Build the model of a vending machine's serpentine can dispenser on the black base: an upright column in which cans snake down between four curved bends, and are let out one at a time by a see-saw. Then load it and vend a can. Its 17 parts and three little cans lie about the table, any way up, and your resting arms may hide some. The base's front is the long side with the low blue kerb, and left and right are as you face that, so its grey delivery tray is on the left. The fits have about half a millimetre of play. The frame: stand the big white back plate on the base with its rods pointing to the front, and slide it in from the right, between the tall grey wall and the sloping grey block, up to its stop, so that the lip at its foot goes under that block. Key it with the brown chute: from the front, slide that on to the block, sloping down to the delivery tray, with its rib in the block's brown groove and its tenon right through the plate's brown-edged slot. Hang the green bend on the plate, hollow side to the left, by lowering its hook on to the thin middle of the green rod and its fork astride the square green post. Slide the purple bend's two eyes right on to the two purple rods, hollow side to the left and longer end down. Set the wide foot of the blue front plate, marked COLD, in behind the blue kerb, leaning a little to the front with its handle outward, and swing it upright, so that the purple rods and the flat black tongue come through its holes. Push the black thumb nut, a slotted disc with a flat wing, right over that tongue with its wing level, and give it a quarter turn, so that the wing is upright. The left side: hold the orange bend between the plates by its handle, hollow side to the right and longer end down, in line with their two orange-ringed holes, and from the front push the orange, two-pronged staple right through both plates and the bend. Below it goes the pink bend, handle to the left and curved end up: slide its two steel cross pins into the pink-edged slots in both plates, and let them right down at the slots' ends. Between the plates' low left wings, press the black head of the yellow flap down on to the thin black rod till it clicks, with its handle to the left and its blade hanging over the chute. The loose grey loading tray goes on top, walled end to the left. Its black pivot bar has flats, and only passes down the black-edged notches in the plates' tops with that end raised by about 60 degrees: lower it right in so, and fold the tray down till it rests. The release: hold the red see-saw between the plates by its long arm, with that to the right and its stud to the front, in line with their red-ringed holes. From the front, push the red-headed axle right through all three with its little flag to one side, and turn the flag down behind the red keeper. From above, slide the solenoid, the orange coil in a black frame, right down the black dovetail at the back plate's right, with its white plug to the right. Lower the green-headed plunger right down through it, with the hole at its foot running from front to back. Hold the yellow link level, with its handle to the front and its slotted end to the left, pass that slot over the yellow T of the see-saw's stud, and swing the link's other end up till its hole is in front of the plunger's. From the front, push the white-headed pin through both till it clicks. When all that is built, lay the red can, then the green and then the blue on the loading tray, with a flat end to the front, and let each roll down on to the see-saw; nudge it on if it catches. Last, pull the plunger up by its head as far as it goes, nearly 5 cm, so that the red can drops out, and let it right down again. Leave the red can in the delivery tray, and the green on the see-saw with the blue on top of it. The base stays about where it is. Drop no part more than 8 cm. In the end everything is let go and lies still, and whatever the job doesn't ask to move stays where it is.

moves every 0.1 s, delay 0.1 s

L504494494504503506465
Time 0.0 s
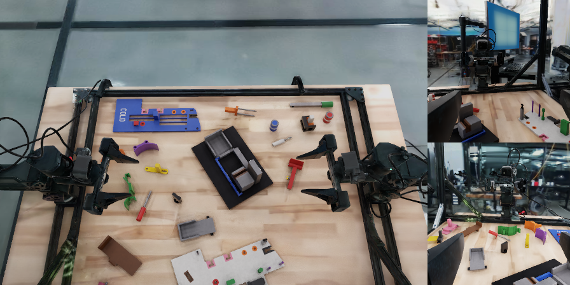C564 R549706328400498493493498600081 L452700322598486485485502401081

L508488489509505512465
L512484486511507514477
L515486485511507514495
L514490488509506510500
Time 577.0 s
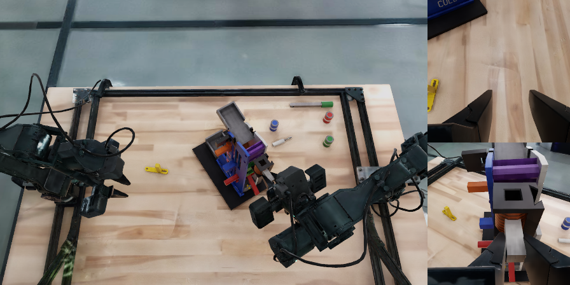C564 R530696322453552572585506552013 L445710316558580484494485401030

R500503502501500497490
R500503503
R500503502501500498490
hold
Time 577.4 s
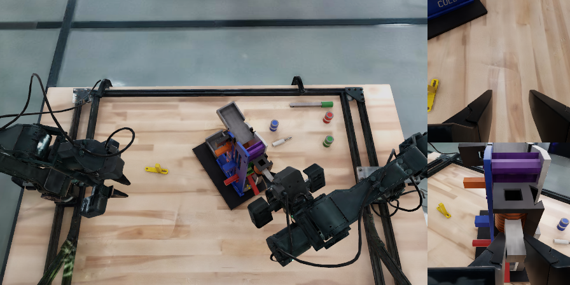C564 R530698323455552572585502552013 L445710316558580484494485401030

hold
hold
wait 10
R500501502
R500502504
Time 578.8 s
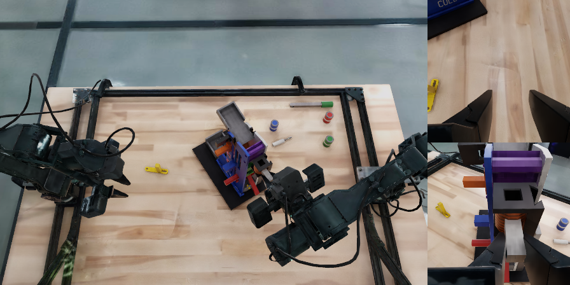C564 R530698323455552573585501552013 L445710316558580484494485401030

R500502504
R500503503501499500490
R500503504
R500503505
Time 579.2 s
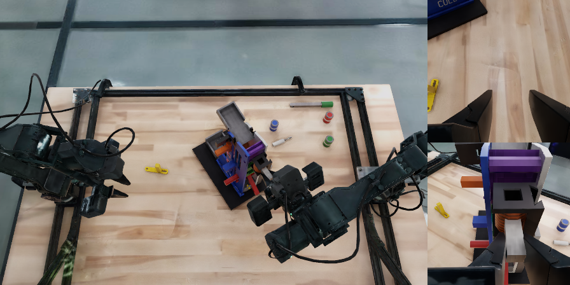C564 R530699325455552573585501553013 L445710316558580484494485401030

R500503503
R501504501
R501504500
R500505500
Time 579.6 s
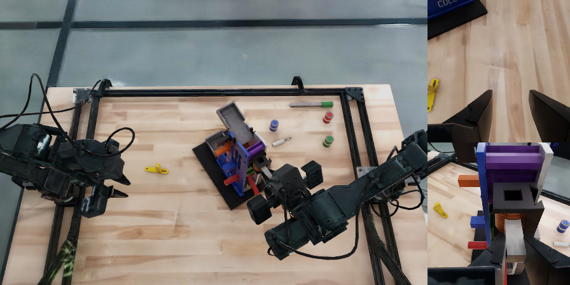C564 R530700326455552573585500553013 L445710316558580484494485401030

R500505500
R501504501
R501505500
R500505500
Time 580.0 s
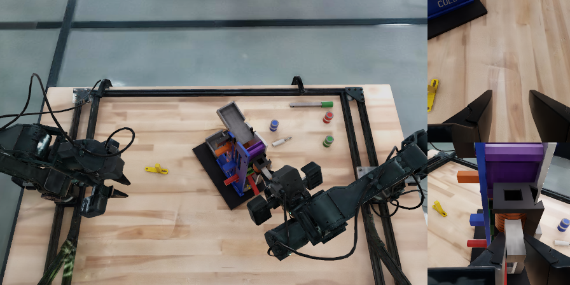C564 R530702326455552573585500553013 L445710316558580484494485401030

R500505500
R500505500
R500505500
R500505500
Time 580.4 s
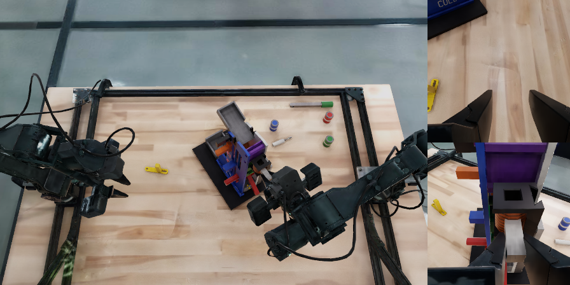C564 R530704326454552573585500553013 L445710316558580484494485401030

R500506500
R500505500
R500505500
R500505500
